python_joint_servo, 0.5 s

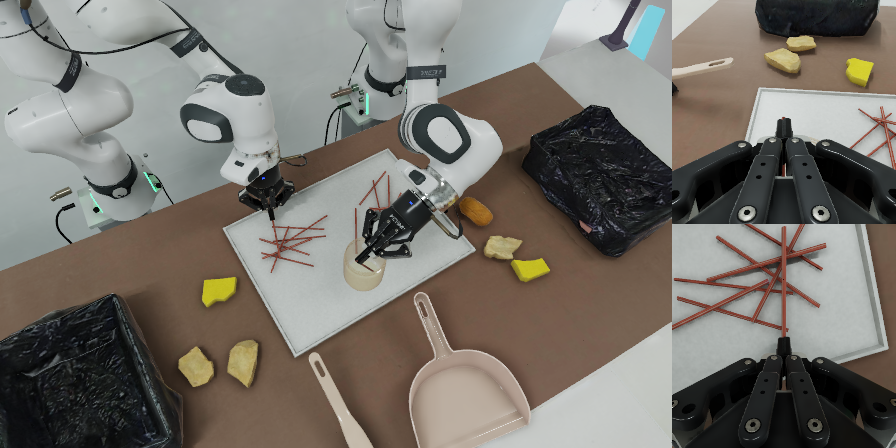R joints 2 -15 47 -152 0 147 63, 315 -98 38, 20 -4 -98, -24 -97 0, 2. L joints -31 13 3 -120 -90 131 125, 555 7 133, 14 -87 -47, -99 -15 0, 2. Camera 906 -237 961, -46 24 -85, 46 89 0
right.servo_j([0.031, -0.258, 0.817, -2.653, 0.004, 2.572, 1.092])
right.gripper.move(0.002)
left.servo_j([-0.544, 0.221, 0.059, -2.089, -1.570, 2.289, 2.177])
left.gripper.move(0.002)

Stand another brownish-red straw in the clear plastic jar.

right.servo_j([0.080, -0.249, 0.680, -2.533, 0.188, 2.344, 0.872])
right.gripper.move(0.000)
left.servo_j([-0.564, 0.159, 0.063, -2.111, -1.465, 2.333, 2.044])
left.gripper.move(0.022)
